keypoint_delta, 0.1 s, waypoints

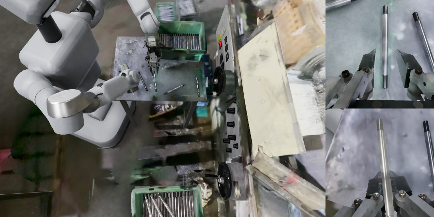R -203 1048 553, -16 91 39, 92 -1 39, 12. L -50 1049 628, 6 86 -50, -99 0 -11, 27. Camera 1113, 0 94 35, 100 0 0

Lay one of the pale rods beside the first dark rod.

R495535510511500505489500495 L500535480496500499504500501
